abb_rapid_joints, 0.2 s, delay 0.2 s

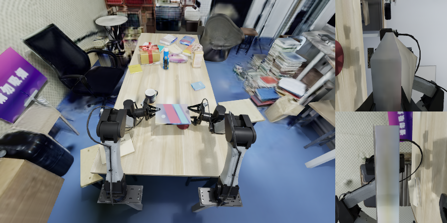R joints -3 123 56 67 -79 91, 430 -104 138, 24 97 0, 0 0 -100, 98. L joints 0 126 62 64 79 -91, 443 87 138, 20 -98 0, 1 0 100, 18. Camera -113 34 802, 64 -1 -77, 2 -100 3
T_ROB_R: MoveAbsJ [-2.7,122.9,56.4,67.5,-78.7,91.1], vmax, fine, tool0;
T_ROB_R: g_MoveTo 97.8;
T_ROB_L: MoveAbsJ [0.4,125.7,61.8,63.7,78.8,-90.5], vmax, fine, tool0;
T_ROB_L: g_MoveTo 17.9;

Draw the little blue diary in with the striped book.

T_ROB_R: MoveAbsJ [-0.6,123.0,56.8,67.1,-78.5,91.1], vmax, fine, tool0;
T_ROB_R: g_MoveTo 98.2;
T_ROB_L: g_MoveTo 0.0;
